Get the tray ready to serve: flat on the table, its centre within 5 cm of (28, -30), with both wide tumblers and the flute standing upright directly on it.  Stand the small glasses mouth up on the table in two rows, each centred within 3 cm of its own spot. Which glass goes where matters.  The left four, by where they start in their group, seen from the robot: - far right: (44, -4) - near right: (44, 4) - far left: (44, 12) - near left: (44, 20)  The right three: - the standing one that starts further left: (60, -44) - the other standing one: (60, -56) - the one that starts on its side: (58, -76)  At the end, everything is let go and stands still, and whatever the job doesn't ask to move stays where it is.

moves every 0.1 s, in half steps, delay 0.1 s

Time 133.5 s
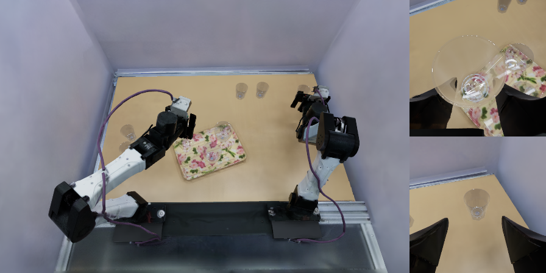C561 R618708418525503597597499475082 L486686368540538583590502456058

L503522504508490488490
L493520514507486490490
L492506516507488490490
L492500516506488492490
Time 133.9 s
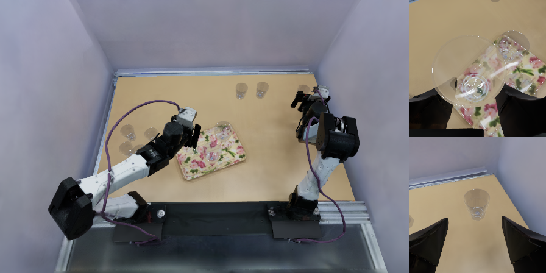C561 R618708418525503597597499475082 L487694367540539583590502456058

L492490516506488492490
L494482517507488490490
L494478517509488491490
L492478516507488490490
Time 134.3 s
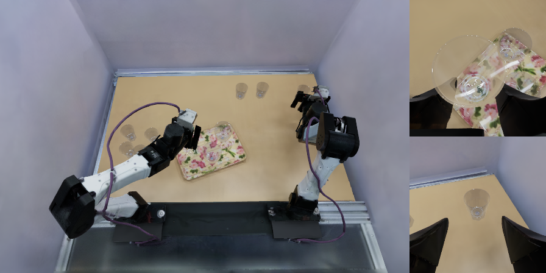C561 R618708418525503597597499475082 L487696367540539583590502456058

L492478516506490492490
L493478514506490492490
L493478514506490492490
L496478513506490492490
L493478514506490492490
L493478514506490492490
L493478514506490492490
L493478514506490492490
L493478514506490492490
L494478513506490492490
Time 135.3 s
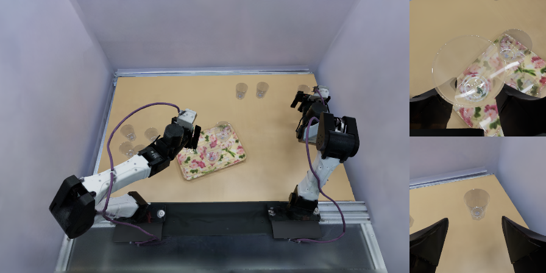C561 R618708418525503597597499475082 L487696367540539583590502456058

L495480511505492494490
L495480511505492494490
L495482511505492494490
L495482511505492494490
L495482511505492494490
L495482511505492494490
L495482511505492494490
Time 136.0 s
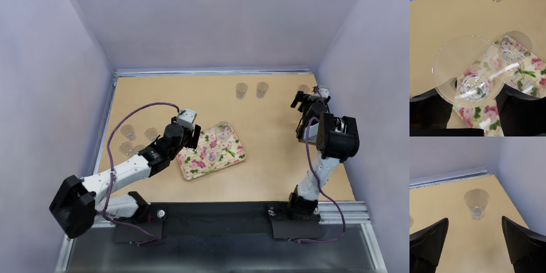C561 R618708418525503597597499475082 L487695367539538584590501457058

L496484509504494496490
L496486509504494496490
L496486507504494497490
L496486507504496497490
L496488507502496496490
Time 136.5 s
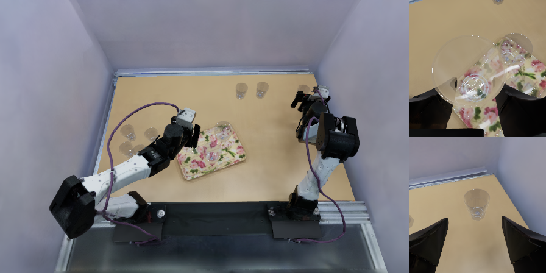C561 R618708418525503597597499475082 L486695368538537585591501458058

L496488507502496496490
L497488505502496496490
L500488504502496496527
L500488504502496496527
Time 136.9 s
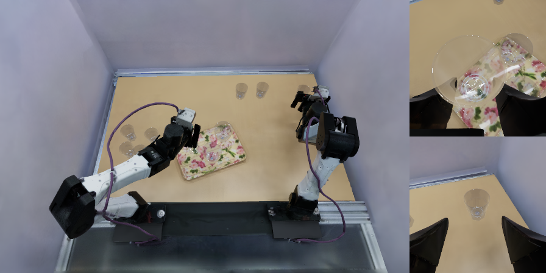C561 R618708418525503597597499475082 L486695368538537585591501459058

L499488506502496496526
L496490504
L496494504
L496496503
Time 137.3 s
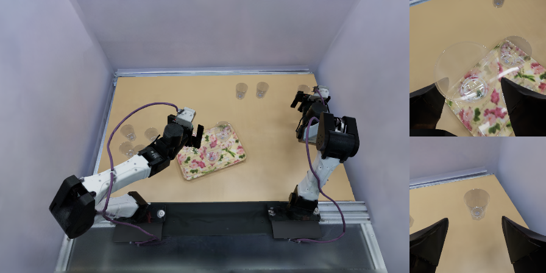C561 R618708418525503597597499475082 L487694368538535585591500459083

L496496503
L464506464488492510500
L434516425479488521500
L409494381473494522500
L398476351470502521500
L389484373465512516500
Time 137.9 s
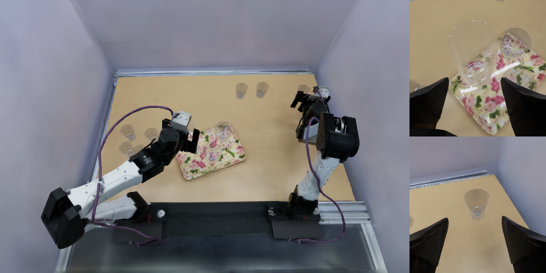C561 R618708418525503597597499475082 L479689356537539584591500460083

L385494403461520516500
L375532478460512518500
L376556530461510521500
L379576569461506521500
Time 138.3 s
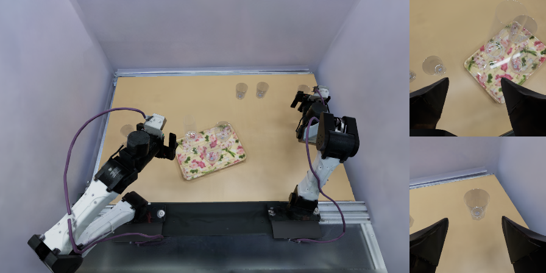C561 R618708418525503597597499475082 L456685353529548583594499467083

L388574594467504517500
L416568592474506512500
L435560591486504506500
L469550558492506503500
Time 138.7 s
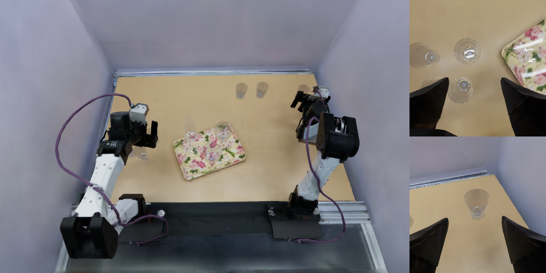C561 R618708418525503597597499475082 L438703366518569570597499476083

L489542535493504501500
L500520518498506499500
L505510507498506499500
L504504500498506499500
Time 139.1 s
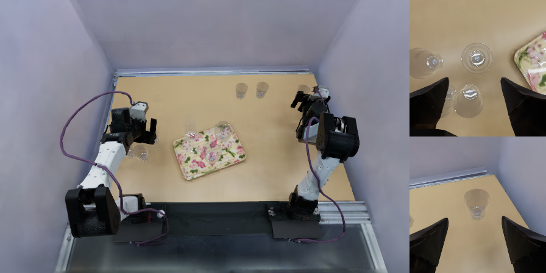C561 R618708418525503597597499475082 L436707371517571569597500476083

L506504496496506498500
L505506494496506498500
L506506492496506498500
L506506492496506498500
L506506492495506497500
